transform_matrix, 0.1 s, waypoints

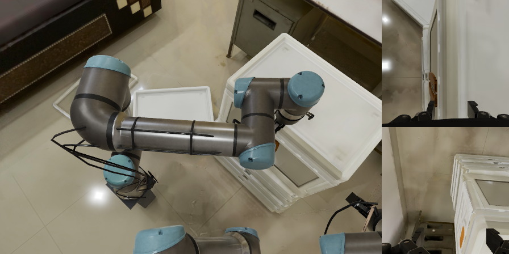R 378 -371 837, 49 -1 -87, 1 100 0, 87. L 467 -43 798, 24 0 -97, 97 -9 24, 50. Camera -7 -60 1572, 31 27 -91, 66 -75 0
right matrix: -0.870 0.014 0.492 0.378 0.011 1.000 -0.009 -0.371 -0.492 -0.003 -0.870 0.837; gripper: 0.087
left matrix: 0.091 0.966 0.244 0.467 0.996 -0.094 0.000 -0.043 0.023 0.243 -0.970 0.798; gripper: 0.050

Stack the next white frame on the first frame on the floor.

left matrix: 0.091 0.965 0.245 0.457 0.996 -0.093 -0.004 0.036 0.019 0.244 -0.970 0.818
